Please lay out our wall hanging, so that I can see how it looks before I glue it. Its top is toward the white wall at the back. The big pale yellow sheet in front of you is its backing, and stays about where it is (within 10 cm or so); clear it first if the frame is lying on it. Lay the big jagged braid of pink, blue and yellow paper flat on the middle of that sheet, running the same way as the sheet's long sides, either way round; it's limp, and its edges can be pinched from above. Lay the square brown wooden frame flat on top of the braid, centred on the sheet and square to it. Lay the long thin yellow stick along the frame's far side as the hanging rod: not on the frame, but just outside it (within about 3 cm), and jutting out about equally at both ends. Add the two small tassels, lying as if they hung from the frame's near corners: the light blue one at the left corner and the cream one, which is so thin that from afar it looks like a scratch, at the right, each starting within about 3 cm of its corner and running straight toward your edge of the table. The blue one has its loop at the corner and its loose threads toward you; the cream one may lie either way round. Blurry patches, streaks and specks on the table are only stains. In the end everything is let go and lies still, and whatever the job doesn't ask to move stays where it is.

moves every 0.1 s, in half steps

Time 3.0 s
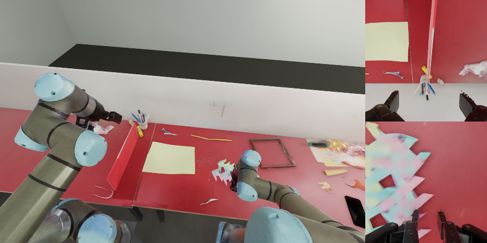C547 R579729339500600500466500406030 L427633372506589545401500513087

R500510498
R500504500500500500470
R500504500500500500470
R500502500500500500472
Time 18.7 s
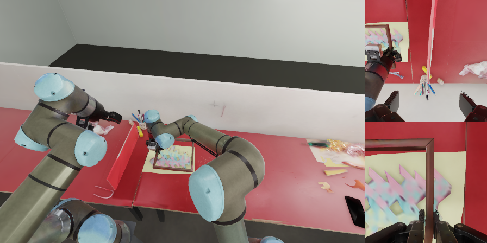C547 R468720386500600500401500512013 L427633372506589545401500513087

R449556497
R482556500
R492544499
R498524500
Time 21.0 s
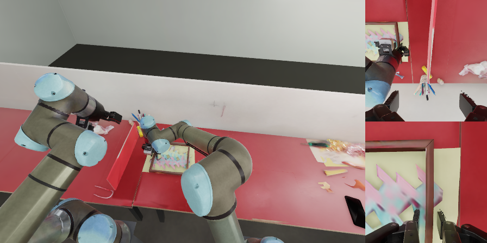C547 R464730386500600500401500513028 L427633372506589545401500513087

R502470502
R504440502
R542426518502488500500
R580436531500476500500
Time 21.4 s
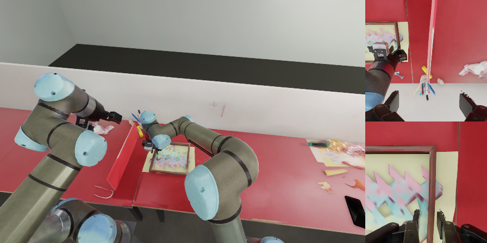C547 R468720387500600500400500509028 L427633372506589545401500513087

R620464545500458500500
R630488548500448500500
R638504549500438500500
R634502550500434500500
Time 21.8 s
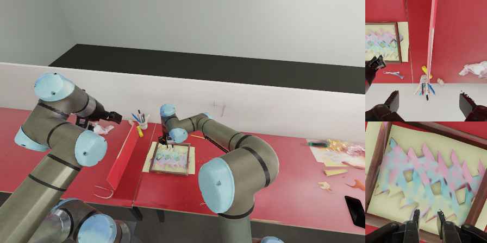C547 R491717396500600500403500475028 L427633372506589545401500513087

R630500548500430500500
R626500547500428500500
R624500545500428500500
R624502545500430500500
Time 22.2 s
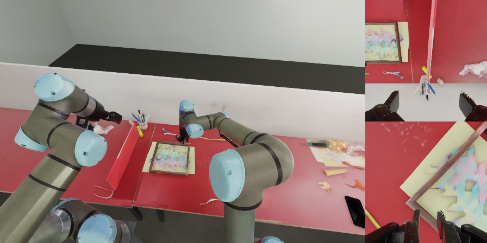C547 R514716405500600500424500434028 L427633372506589545401500513087

R624502547500430500500
R628502548500430500500
R632502548500432500500
R636502549500434500500
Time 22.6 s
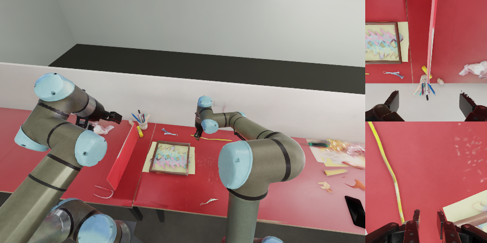C547 R538716414500600500460500408028 L427633372506589545401500513087

R628510546500444500500
R620520545500452500500
R590534532500470500500
R567540525500482500500
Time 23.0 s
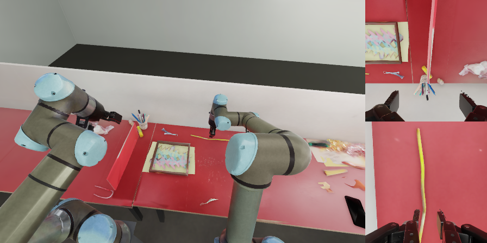C547 R558720421500600501487501401028 L427633372506589545401500513087

R531530511
R514518502
R502506498
R502506498
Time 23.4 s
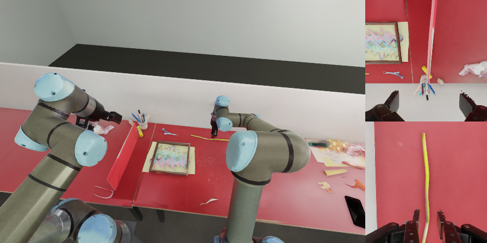C547 R560722422500600501488501401028 L427633372506589545401500513087

hold
hold
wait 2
R500518502
R500536504
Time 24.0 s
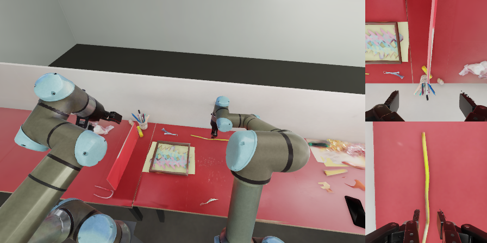C547 R561724422500600501488500401028 L427633372506589545401500513087

R500546504
R500542502
R500532500
R500526500
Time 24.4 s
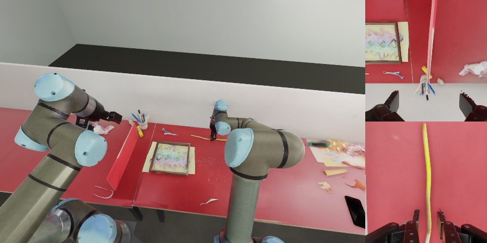C547 R561731423500600500488500401028 L427633372506589545401500513087

R500514500
R500508500
R500502500500500500472
R500502500500500500472
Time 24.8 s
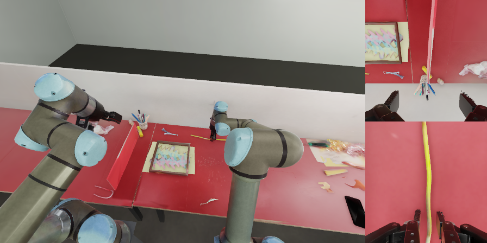C547 R561733423500600500488500401017 L427633372506589545401500513087

R500500500500500500474
R500500500500500500491
R500500500500500500494
R500500500500500500494
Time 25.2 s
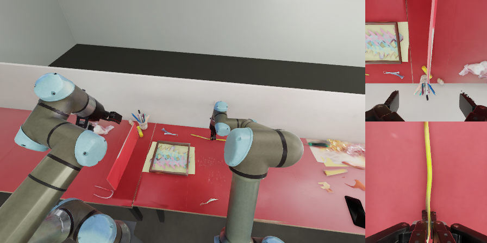C547 R561733423500600500488500401006 L427633372506589545401500513087

R500482500500500500494
R500464500
R498434498500504500494
R494418499500508500494
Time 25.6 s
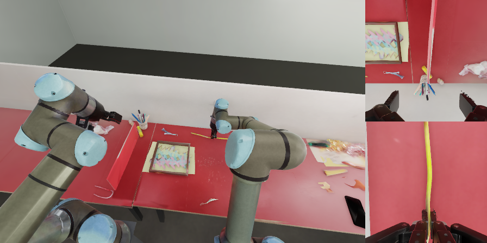C547 R561726422500600500487500401006 L427633372506589545401500513087

R468426481500538500494
R444446466500562500494
R433474455500582500494
R437488459500582500494
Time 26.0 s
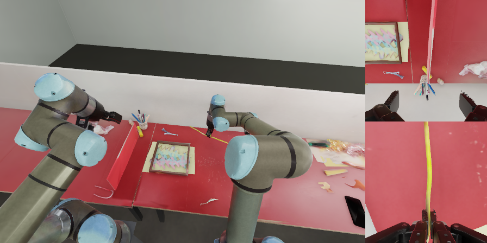C547 R551718416500600500450499413006 L427633372506589545401500513087

R442498464502582500494
R442496468502580498494
R445496472500580498494
R445496474500582500494
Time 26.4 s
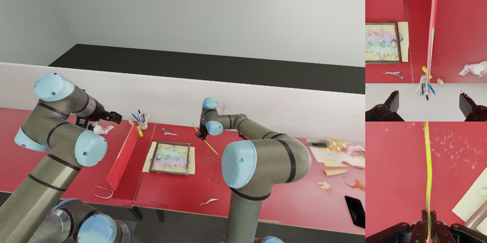C547 R541718410500600500413500450006 L427633372506589545401500513087

R447498476500582500494
R445496480502582500494
R444496484500582500494
R444498488500582500494
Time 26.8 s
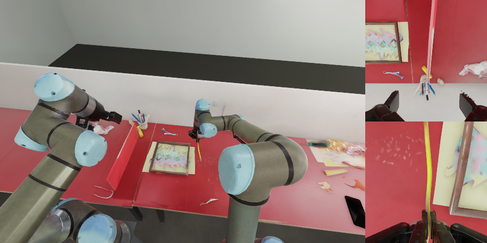C547 R531717407500600500400500501006 L427633372506589545401500513087

R445498492500582500494
R445500494500580500494
R444498500500580500494
R442500502500582500494
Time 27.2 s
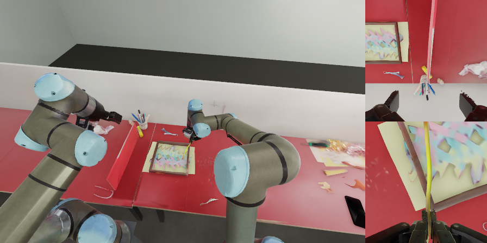C547 R521717406500600500414500551006 L427633372506589545401500513087

R439500509500582500494
R439500513500582500494
R438498519500582500494
R436498523500582500494
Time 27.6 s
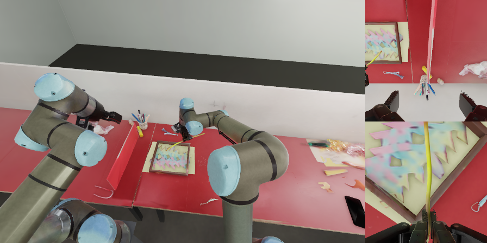C547 R510717408500600500452500588006 L427633372506589545401500513087

R431500530500582500494
R427500536500580500494
R428522538500566500494
R432544540500552500494
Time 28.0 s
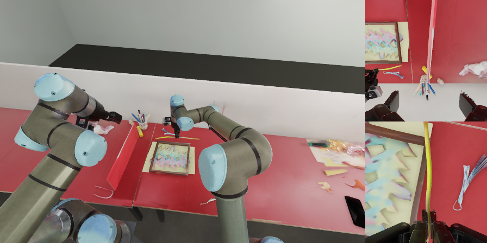C547 R497719415500600500498500600006 L427633372506589545401500513087

R458564523500526500495
R481566510500510500494
R498556500
R498544500
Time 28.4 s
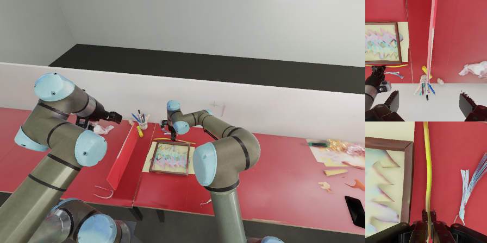C547 R494730417500600500505500600006 L427633372506589545401500513087

R498524498
R498512498
R498504498
hold
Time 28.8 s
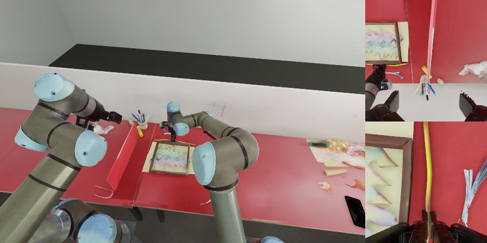C547 R494733417500600500505500600006 L427633372506589545401500513087

hold
hold
R498500500500500500514
R498500500500500500510
R500498500500500500509
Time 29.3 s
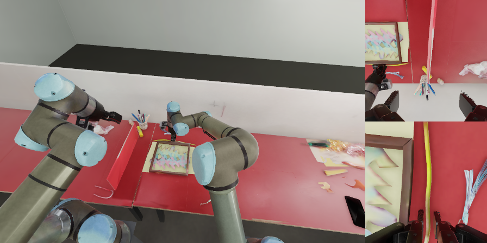C547 R493733417500600500505500600016 L427633372506589545401500513087

hold
hold
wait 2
R500470500
R500442500
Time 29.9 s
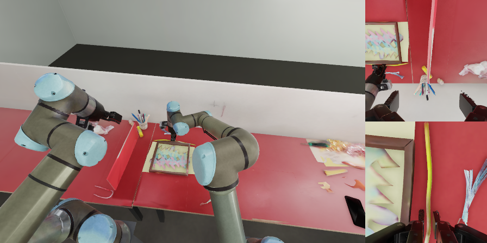C547 R493730417500600499505501600015 L427633372506589545401500513087

R514416476502498500500
R527412453502496500500
R549440414500490500500
R559472395500488500500
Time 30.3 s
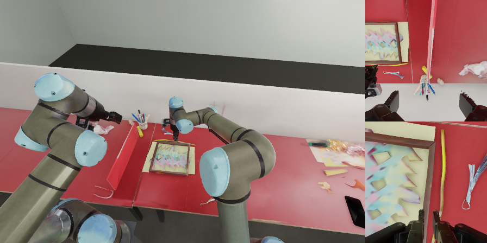C547 R499717406500600500502500600015 L427633372506589545401500513087

R567496380500484500500
R566496382500482500500
R568498382500480500504
R568500382500480500500
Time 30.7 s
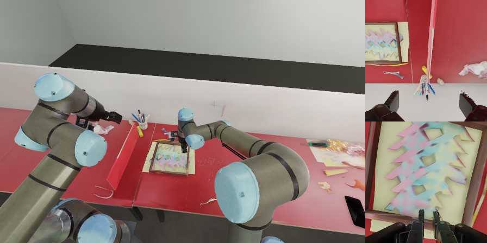C547 R511717384500600500490500599016 L427633372506589545401500513087

R567500380502480500508
R568500382500478500500
R568498382500478500508
R568500382500478500500
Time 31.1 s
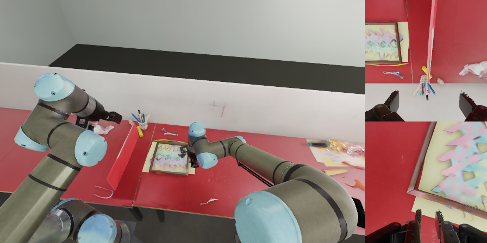C547 R524716362500600500476500597025 L427633372506589545401500513087

R565500380502480500507
R567500380502480500500
R568500382500482500505
R568500382500484500500
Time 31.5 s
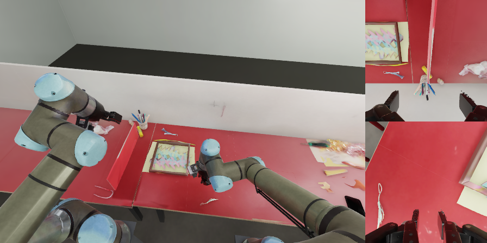C547 R536716339500600500465500594031 L427633372506589545401500513087

R562510389500486500500
R557520397500488500500
R542532425500492500500
R530536446
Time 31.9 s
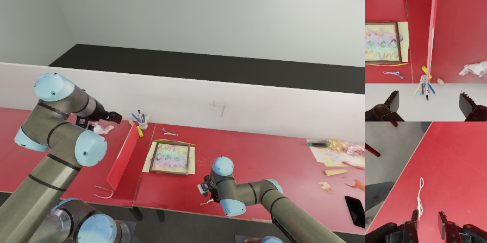C547 R545720322500600500459500591032 L427633372506589545401500513087

R515526474
R507512489
hold
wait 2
R500518498
